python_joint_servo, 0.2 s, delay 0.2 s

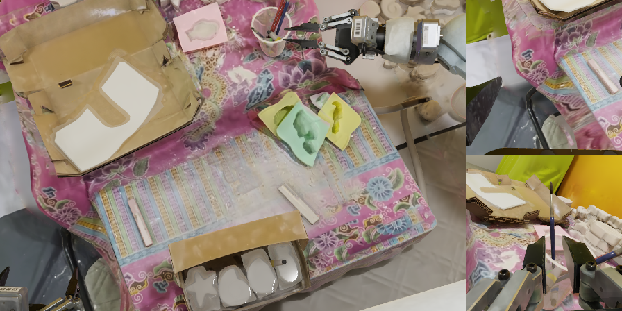R joints -19 36 -32 70 42 35 -42, 588 -159 206, 42 90 -14, 84 -32 44, 17. L joints 120 -71 -72 -136 -25 30 32, 309 326 185, 79 -22 -57, -28 -96 -1, 101. Camera 104 84 1004, 34 -10 -93, -27 -96 0
right.servo_j([-0.329, 0.625, -0.559, 1.216, 0.736, 0.608, -0.736])
right.gripper.move(0.017)
left.servo_j([2.092, -1.242, -1.253, -2.381, -0.439, 0.526, 0.560])
left.gripper.move(0.101)

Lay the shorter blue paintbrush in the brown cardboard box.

right.servo_j([-0.318, 0.676, -0.560, 1.195, 0.707, 0.601, -0.714])
right.gripper.move(0.018)
